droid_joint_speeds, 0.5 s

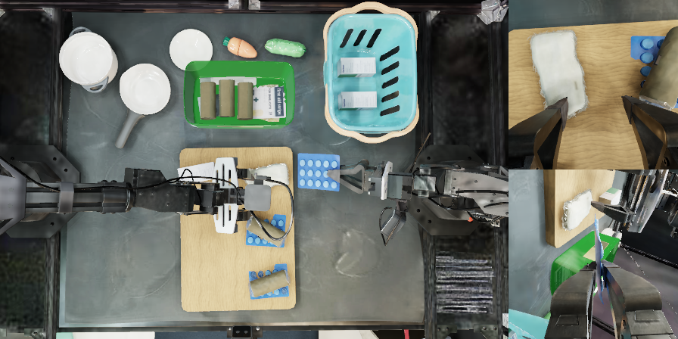R joints -11 -34 80 -16 -21 -92, 36 -180 124, 7 90 -44, -21 44 87, 3. L joints -2 16 25 5 17 -5, -7 -16 44, -1 -54 -84, -100 0 1, 56. Camera 16 -9 868, 4 -2 -100, 0 -100 2

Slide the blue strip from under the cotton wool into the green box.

[-0.08, 0.22, -0.58, 0.44, 0.53, -0.48, 1.00, 0.06, -0.31, 0.10, -0.04, 0.55, -0.06, 0.11]
